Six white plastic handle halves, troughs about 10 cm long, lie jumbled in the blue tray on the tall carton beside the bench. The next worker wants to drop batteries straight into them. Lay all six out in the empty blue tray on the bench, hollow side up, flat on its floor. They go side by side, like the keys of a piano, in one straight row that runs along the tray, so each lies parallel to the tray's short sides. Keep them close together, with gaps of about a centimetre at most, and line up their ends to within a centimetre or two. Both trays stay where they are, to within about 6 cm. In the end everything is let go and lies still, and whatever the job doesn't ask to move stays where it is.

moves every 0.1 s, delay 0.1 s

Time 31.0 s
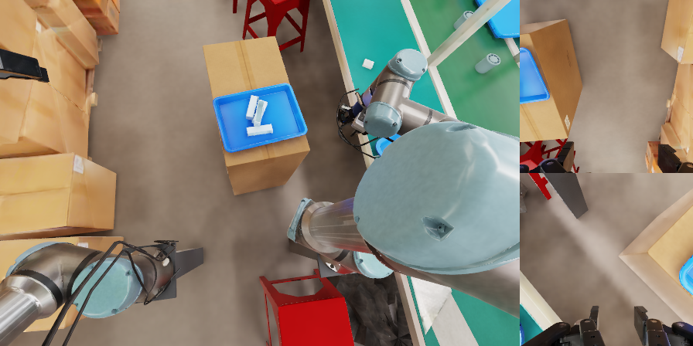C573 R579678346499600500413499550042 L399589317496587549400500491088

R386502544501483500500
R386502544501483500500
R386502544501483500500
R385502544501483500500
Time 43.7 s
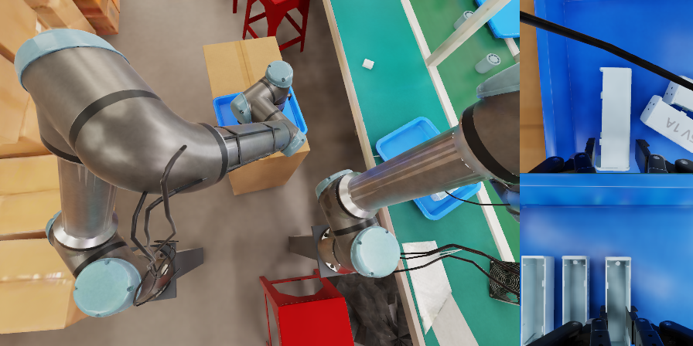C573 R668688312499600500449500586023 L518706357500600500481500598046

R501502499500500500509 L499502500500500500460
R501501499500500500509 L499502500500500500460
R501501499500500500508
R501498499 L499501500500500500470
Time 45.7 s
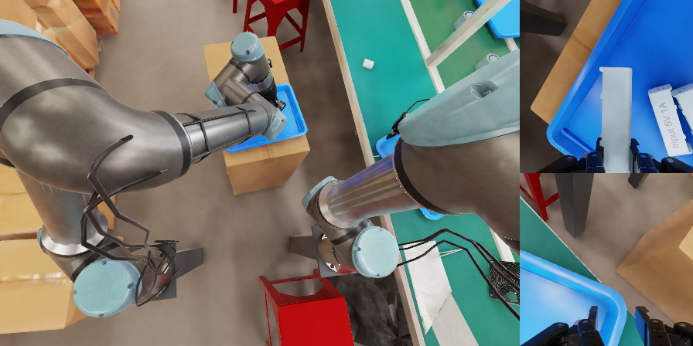C573 R616671333469595496420475554044 L524683367541591504422532554027

R387484546509473520500 L515465526470446464490
R387485546510474520500 L513469523472456469490
R387485546510474521500 L511474519475464473490
R387485545511475521500 L507481513482476481490
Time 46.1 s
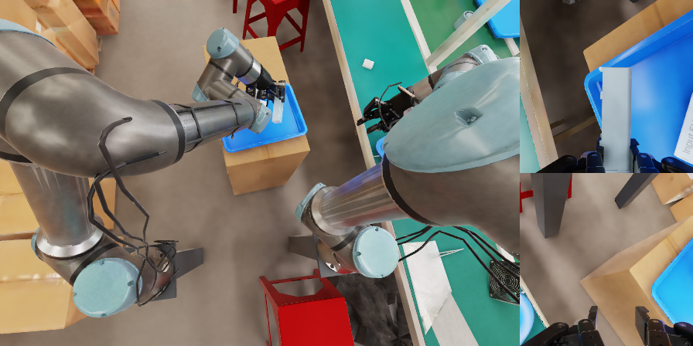C573 R589667345454589495416458533044 L527675373563577507422562508027

R386485545512476521500 L505487509488485487490
R387485545513477521500 L503492505493491493490
R388485545514477521500 L502495503497496496490
R399486540514480519500 L502496502498498498490
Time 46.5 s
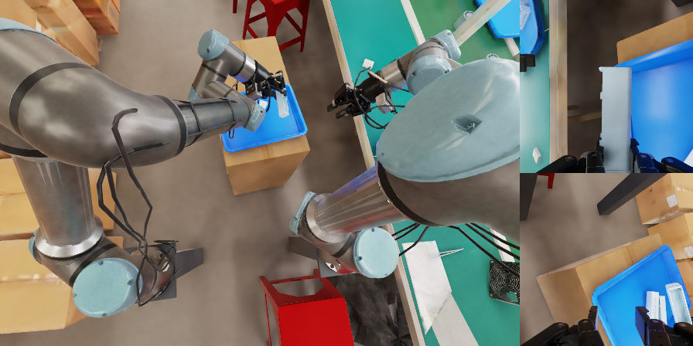C573 R562664356440580493420441512044 L528673375570571508429570492027

R409487536513482517500 L501497501
R432490526510487513500 L501498501
R451493519507491509500
R470495512504495505500
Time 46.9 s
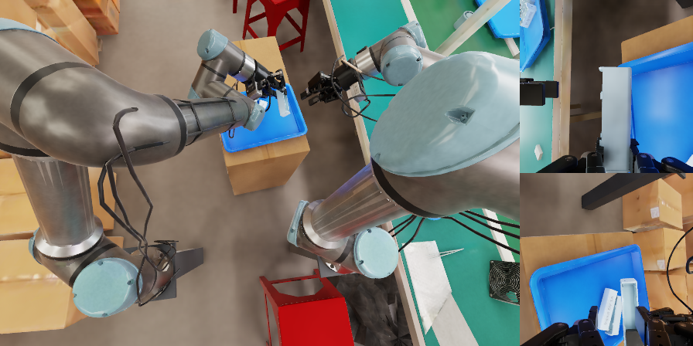C573 R541661364431572491428430494044 L528672375570571508430571491027

R483497507503497503500
R491498504
R496498502
R498499501
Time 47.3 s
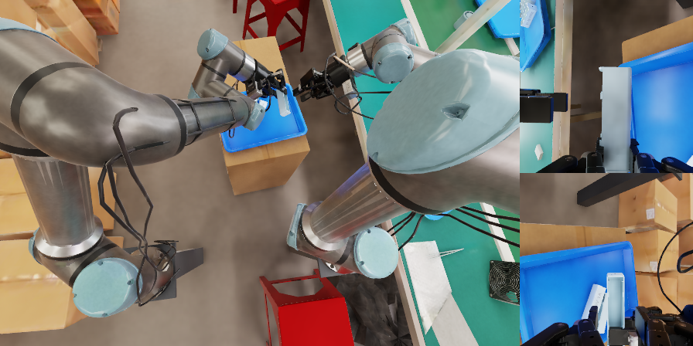C573 R538661365430571491430429492044 L529672375570571508430571491027

R498499501
hold
hold
hold
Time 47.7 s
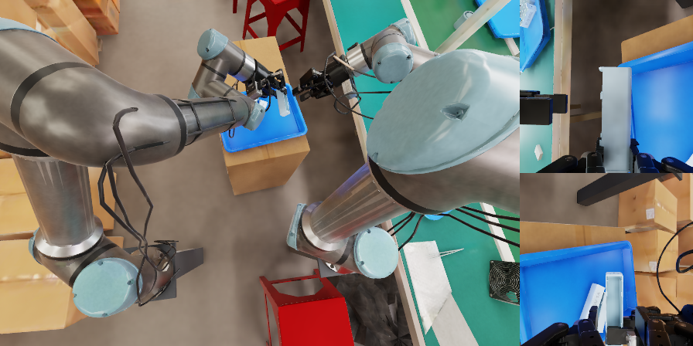C573 R538661365430571492430429491044 L528672375570571508430571491027

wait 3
R500502500499500501500
R498504500
R493509499499500503500
R488514498499500503500
R479522497499499503500
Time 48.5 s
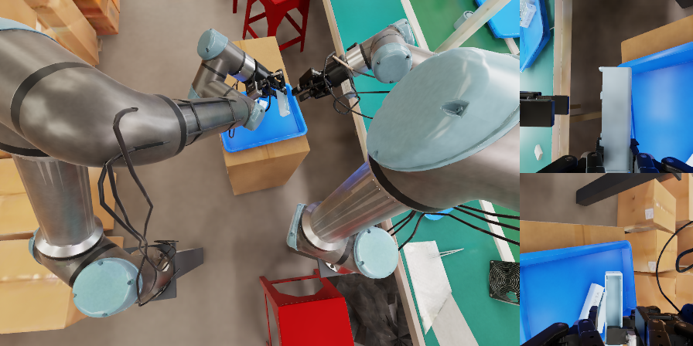C573 R537662365429570491431428492044 L528672375570571508430571491027

R471529495
R470529495
R471528495
R479521496
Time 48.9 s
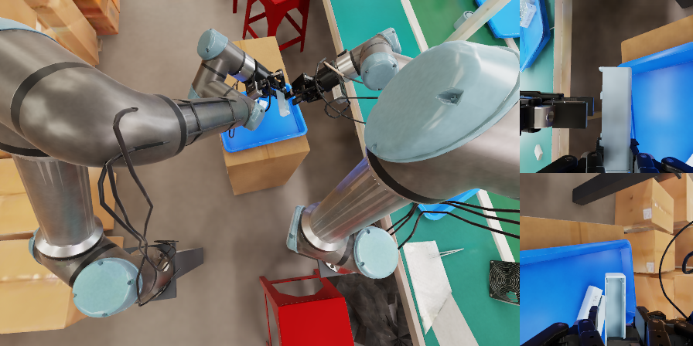C573 R531668365428568490432427491044 L528672375570571508430571491027

R485514497
R491508497
R495505498
R497503498500500500460
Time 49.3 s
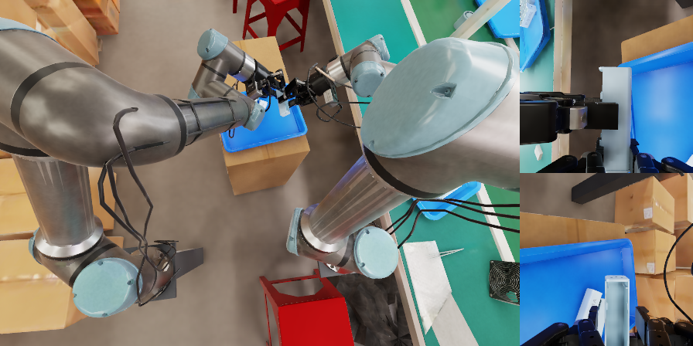C573 R527671364428568490432427491044 L528672375570571508430571491027

R499502499500500500460
R499501499500500500460
hold
R500500499500500500471
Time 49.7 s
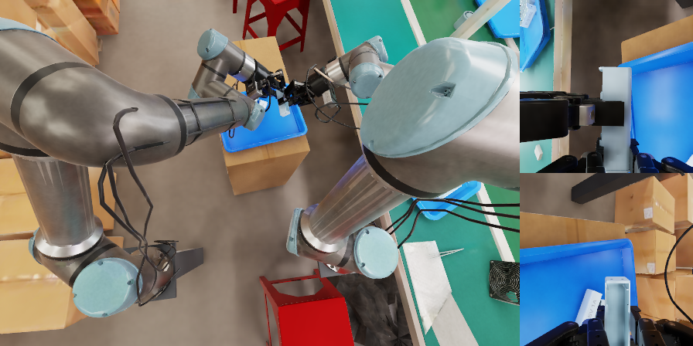C573 R527672364428568490432427491023 L528672375570571508430571491027

R500500500500500500477
R500500500500500500477 L500500500500500500523
R500500500500500500477 L501500500501500500523
L499498500501500500523
